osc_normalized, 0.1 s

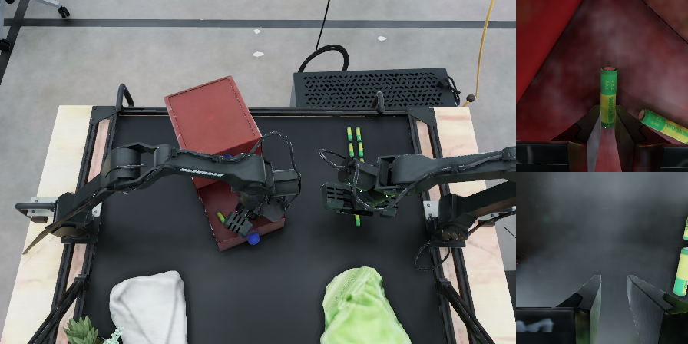R 39 -209 61, 0 36 -93, 0 -93 -36, 19. L 58 20 18, 4 1 -100, -87 50 -3, 9. Camera -309 -5 1037, 42 1 -91, 1 -100 -1

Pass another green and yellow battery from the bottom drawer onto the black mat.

[-0.007, 0.030, 0.013, 0.061, 0.003, -0.002, 0.53, 0.000, 0.000, 0.000, 0.000, 0.000, 0.000, 1.00]
